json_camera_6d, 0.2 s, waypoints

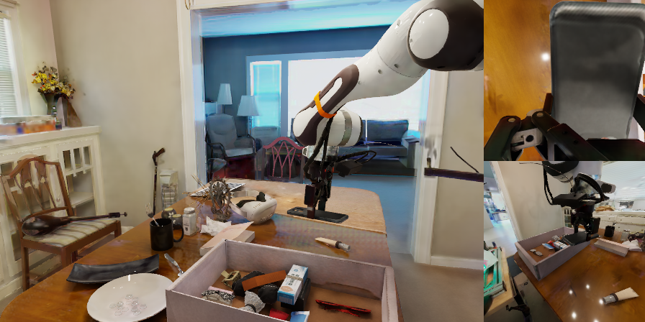R 227 164 996, -6 99 14, -57 8 -82, 78. Camera 539, -1 -98 -19
{"arm": {"position": [0.227, 0.164, 0.996], "rotation": [0.818, 0.130, -0.560, -0.572, 0.083, -0.816], "gripper": 0.078}}

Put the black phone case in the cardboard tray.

{"arm": {"position": [0.222, 0.155, 0.985], "rotation": [0.824, 0.151, -0.547, -0.566, 0.147, -0.811], "gripper": 0.038}}
